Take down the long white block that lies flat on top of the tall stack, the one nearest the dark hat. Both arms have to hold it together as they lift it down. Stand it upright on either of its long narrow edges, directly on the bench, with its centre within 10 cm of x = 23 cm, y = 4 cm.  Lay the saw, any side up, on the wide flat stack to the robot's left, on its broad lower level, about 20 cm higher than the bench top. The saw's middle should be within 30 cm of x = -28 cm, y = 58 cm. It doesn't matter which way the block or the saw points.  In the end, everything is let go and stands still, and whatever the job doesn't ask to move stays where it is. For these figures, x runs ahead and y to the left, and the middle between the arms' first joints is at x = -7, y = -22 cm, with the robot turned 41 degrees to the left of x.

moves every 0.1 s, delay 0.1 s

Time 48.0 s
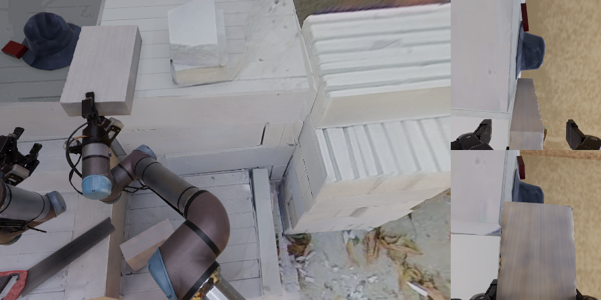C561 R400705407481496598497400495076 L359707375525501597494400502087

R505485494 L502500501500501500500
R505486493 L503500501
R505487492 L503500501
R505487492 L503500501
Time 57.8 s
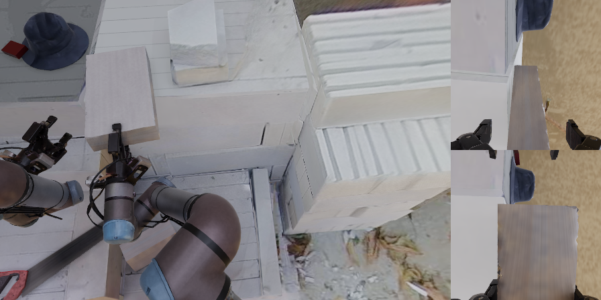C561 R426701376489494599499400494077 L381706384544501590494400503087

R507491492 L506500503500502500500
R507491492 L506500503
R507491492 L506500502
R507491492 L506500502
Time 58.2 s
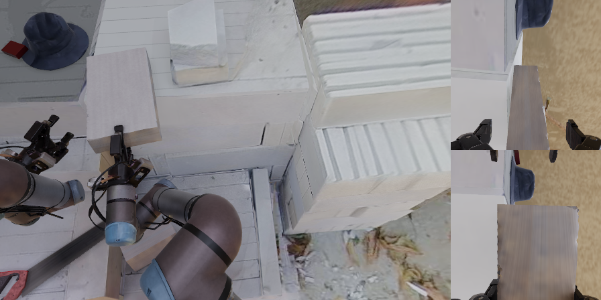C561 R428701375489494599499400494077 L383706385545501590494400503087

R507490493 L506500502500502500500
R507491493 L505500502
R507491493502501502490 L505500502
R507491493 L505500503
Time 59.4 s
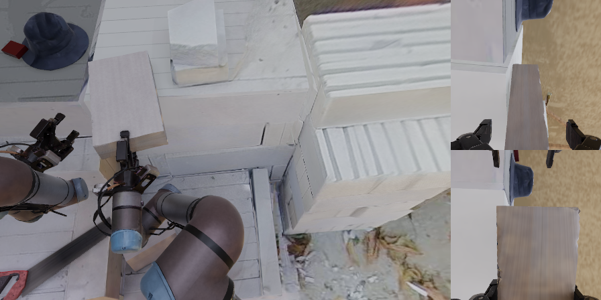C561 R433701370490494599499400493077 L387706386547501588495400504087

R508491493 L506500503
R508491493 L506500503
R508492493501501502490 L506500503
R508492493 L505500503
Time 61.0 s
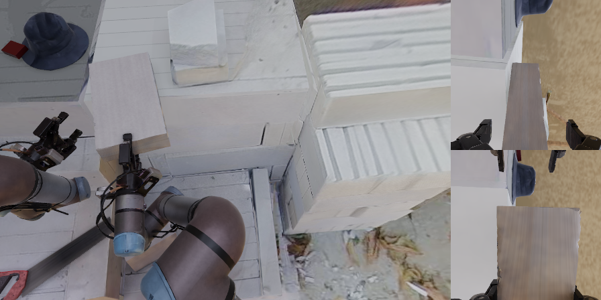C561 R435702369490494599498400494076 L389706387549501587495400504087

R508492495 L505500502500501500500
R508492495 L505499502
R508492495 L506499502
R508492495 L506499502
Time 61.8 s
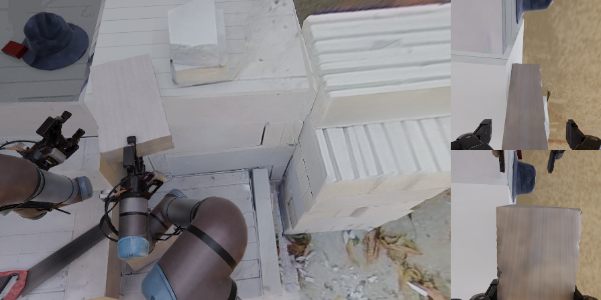C561 R438703367490495599498400494076 L392706388550501587495400504087

R507492494 L506499503
R507492494 L506500502
R507492494 L505500502501501500500
R507492494 L505500502
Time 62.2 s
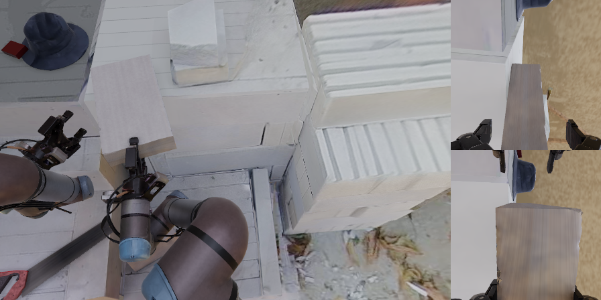C561 R440703365491495599499400495076 L393706388551501586495400504087

R508492494 L505500502
R508492494 L506500502
R508491495 L506500502500502500500
R508492495 L506500503
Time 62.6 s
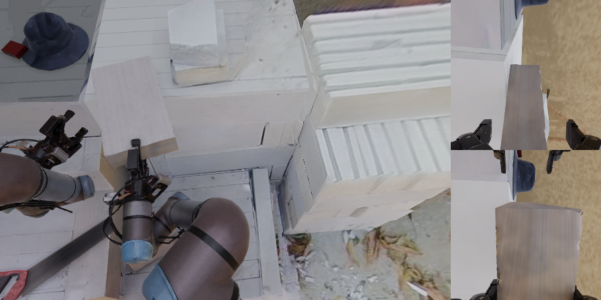C561 R441703364491495599499400495076 L394706388551500586495400503087

R508492495 L506500503
R508492495 L506500503
R508492495 L506501503
R508492495 L506500502
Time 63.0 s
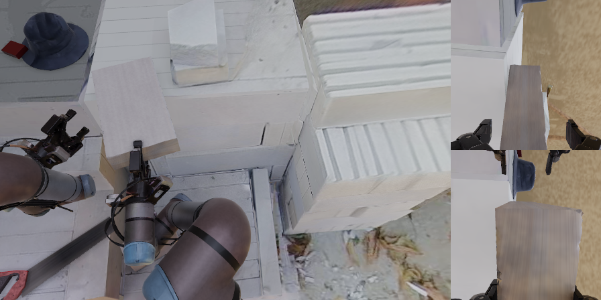C561 R443702363491495599499400495076 L395706389552500585495400504087

R509492496 L506500502
R509492496 L506500502500501500500
R509492496 L506500502
R509492496 L506500502
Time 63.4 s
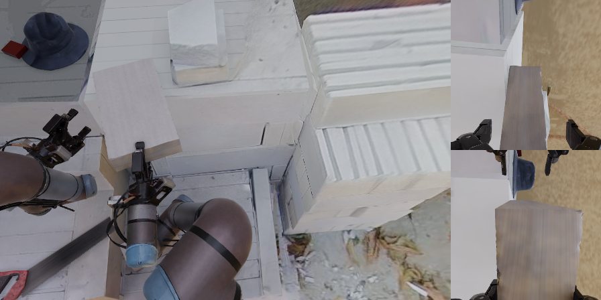C561 R445702362491495599499400495076 L396706389552500585495400504087

R509492496 L506500503
R509492496 L506500503500502500500
R509492496 L506500503
R509492496 L506500503
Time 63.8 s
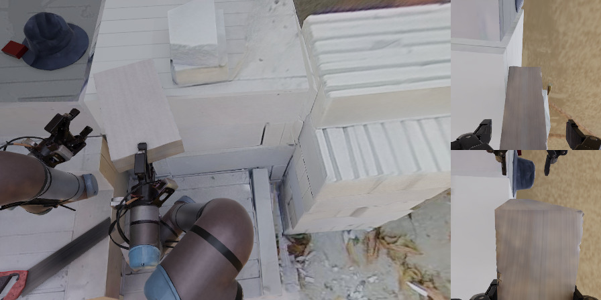C561 R446702361491495599499400495076 L397706390553500585495400504087

R509492496 L506501502
R509493496501501502490 L506501502
R509493496 L506501502
R509493496 L506501503
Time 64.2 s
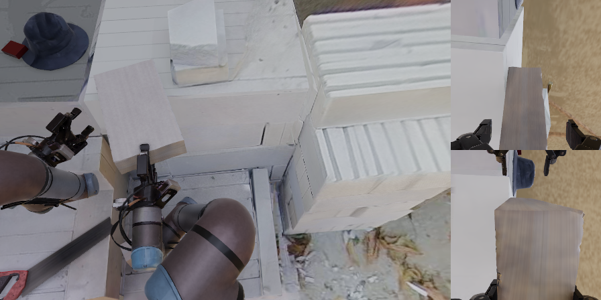C561 R448702360491495599499400495076 L398706390554500584495400504087

R509493496 L506501503500501500500
R509492496 L506501502
R508492496 L506501502
R509492496 L506500502
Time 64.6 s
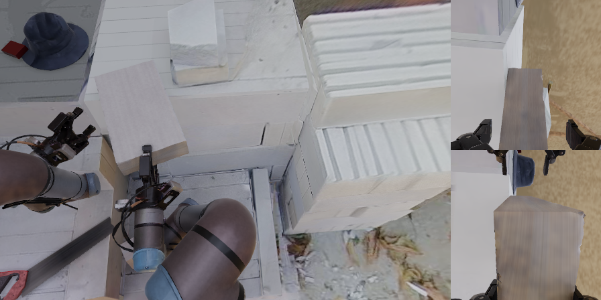C561 R450702359492495600499400495076 L400706391554500584495400504087

R509492496 L506500502500502500500
R509492496 L505500503
R507493497 L504500502
R507493497 L504501502
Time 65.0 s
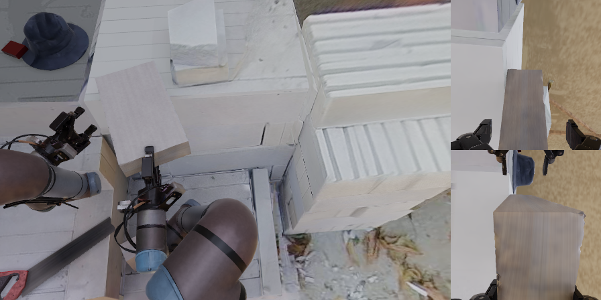C561 R452702358492495600499400495076 L401706391555500583495400504087

R506493498 L504501502
R506493498 L504501502
R506493498 L504501502
R506493498 L504501502
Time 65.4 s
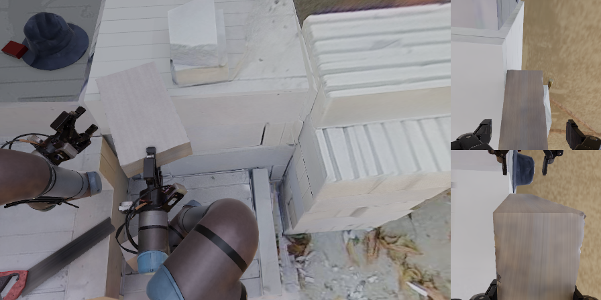C561 R453702358492495600499400495076 L401706391556500583495400504087

R506492498 L504500502
R506492498 L503500501
R506492498 L503500501
R506493498 L503500501
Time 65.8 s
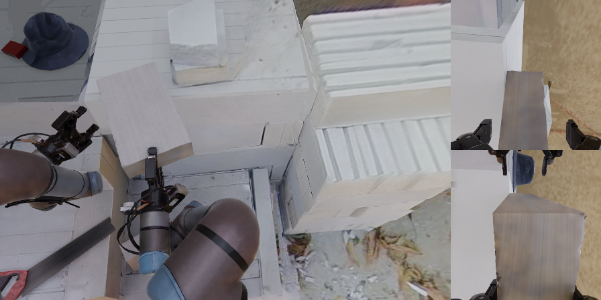C561 R454702357492495600499400495076 L402706392556500583495400504087

R506493498 L503500501
R505493498 L503500501
R505493498 L502500500
R505493498
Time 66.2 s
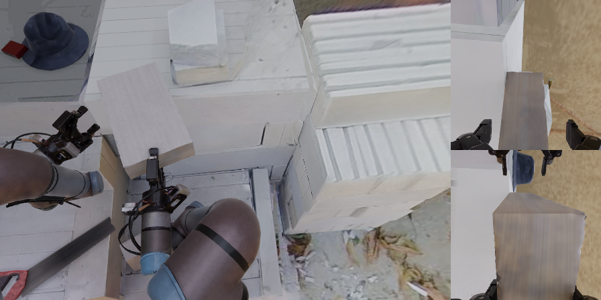C561 R455702357492495600499400495076 L403706392556500583495400504087

R505493498 L501500500500501500500
R505493499
R504493499
R504493500
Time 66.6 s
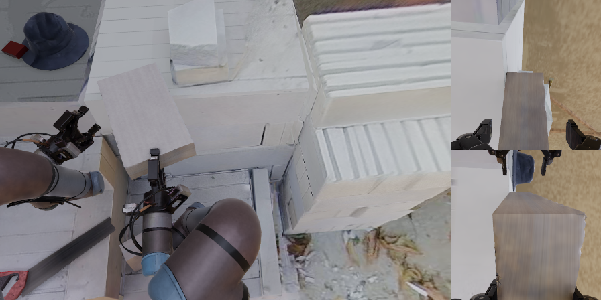C561 R456702357492495600499400495076 L403706392556500583495400504087

R503493500
R503493500
R502493500
R502493500
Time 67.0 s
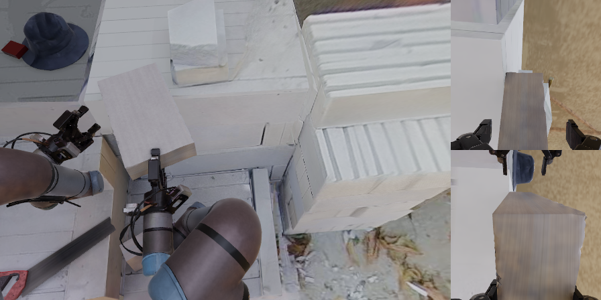C561 R456702357492495599499400495076 L403706392557500582495400504087

R502493500
R502493500
R502493500500500501490 L503501505500501500500
R502493500499500501490 L507502510500503500500
R501494500 L510503515501504500500
R501496500498500501490 L513503518501505500500
R500497499 L514504519501505501500
R500498499498500500490 L513503517501505501500
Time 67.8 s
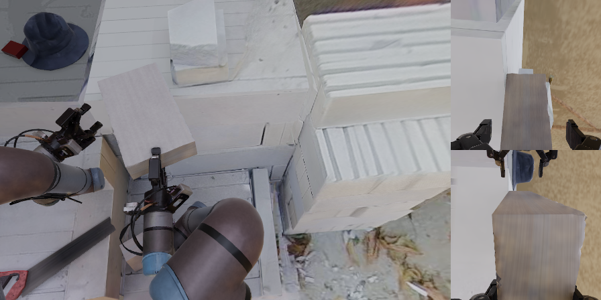C561 R456701357492496600499400496076 L405706395559500581495400504087

L514502517501504500500
R500498499498500499490 L515501516500504500500
R499499499497500499490 L515501515500504500500
L515500515500504500500
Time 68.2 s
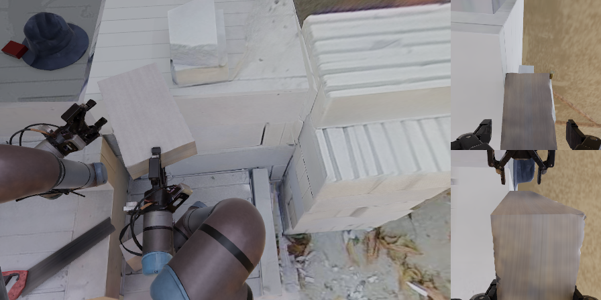C561 R457701357492497600499400497076 L408707399562500579496400503087

L514500514500503500500
L514500513500503500500
R500499499498500500490 L513500511
L511500510
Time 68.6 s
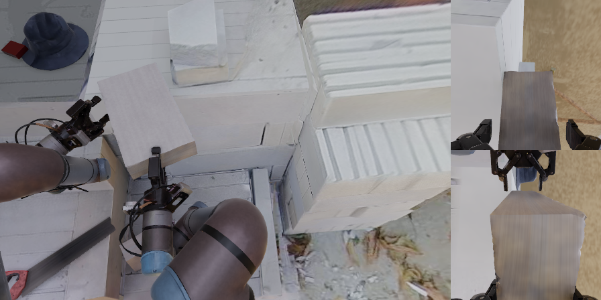C561 R456701357492499600498400499075 L411707403564500577496400504087

L510500509500502500500
L509500508
R499499499499500500490 L508500508500502500500
L508500507
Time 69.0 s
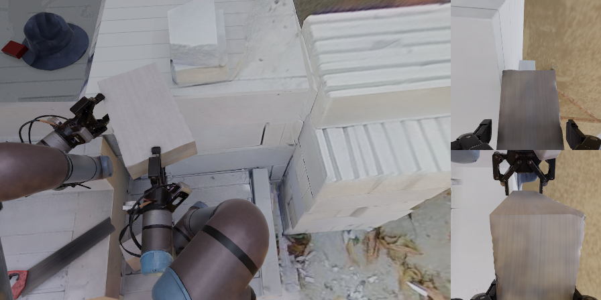C561 R457701357492501600498400501075 L413707405565500576496400504087

L507500506
L507500505500502500500
R499500500499500500490 L507499505
L506499504
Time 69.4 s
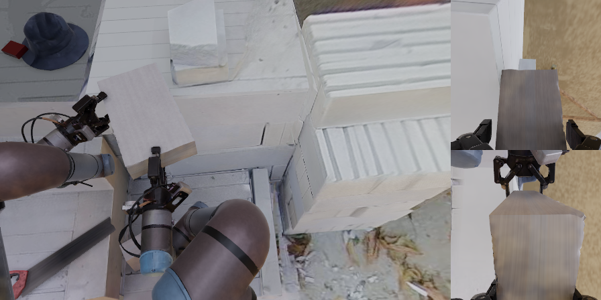C561 R456701357492501600498400501074 L415707407566500576496400504087

L506499504
L505500504
L505500504
R500500500499500500490 L504500503500501500500
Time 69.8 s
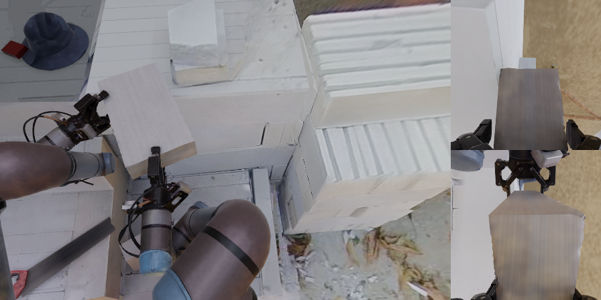C561 R456701357493502600498400502074 L416707407566500575496400504087

L504500503
L504500503
L505500503
L505500503500502500500
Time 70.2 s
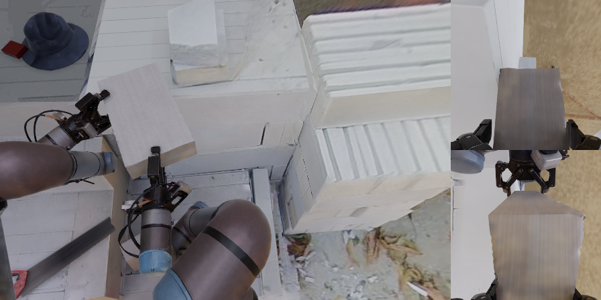C561 R456701357493503600498400503074 L416707408566500575496400504087

L505500503
R500500500500500499490 L504500503
L504499503
L503499502
